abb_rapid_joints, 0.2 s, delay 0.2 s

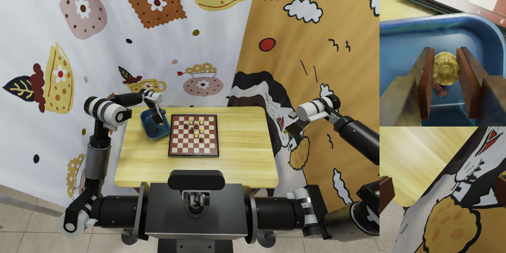R joints 86 89 -73 -104 -8 -57 159, 376 -446 409, 28 -1 -96, 63 -75 20, 74. L joints -46 104 -116 82 0 44 43, 600 222 121, 7 -19 -98, -94 -33 0, 16. Camera -131 2 1222, 53 3 -85, 2 -100 -2
T_ROB_R: MoveAbsJ [86.4,89.3,-73.1,-104.2,-8.4,-57.0,158.6], vmax, fine, tool0;
T_ROB_R: g_MoveTo 74.0;
T_ROB_L: MoveAbsJ [-46.0,104.0,-115.5,81.8,0.1,44.3,43.3], vmax, fine, tool0;
T_ROB_L: g_MoveTo 15.7;

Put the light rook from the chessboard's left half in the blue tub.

T_ROB_L: MoveAbsJ [-43.6,103.4,-116.4,82.2,3.2,42.1,41.4], vmax, fine, tool0;
T_ROB_L: g_MoveTo 0.0;
